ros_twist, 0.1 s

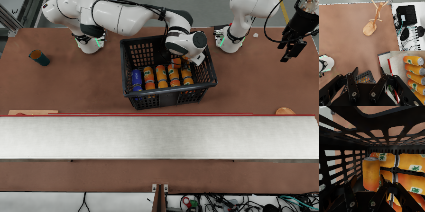R 223 135 146, -35 -11 -93, 92 14 -37, 81. L 429 488 483, 24 7 -97, 95 -24 21, 77. Camera 830 11 1019, -32 -1 -95, 0 100 -1

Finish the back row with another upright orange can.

right_twist: {linear: {x: -0.019, y: -0.002, z: -0.048}, angular: {x: 0.00, y: 0.00, z: 0.00}}
right_gripper: {position: 0.080}
left_twist: {linear: {x: 0.000, y: 0.000, z: 0.000}, angular: {x: 0.00, y: 0.00, z: 0.00}}
left_gripper: {position: 0.077}
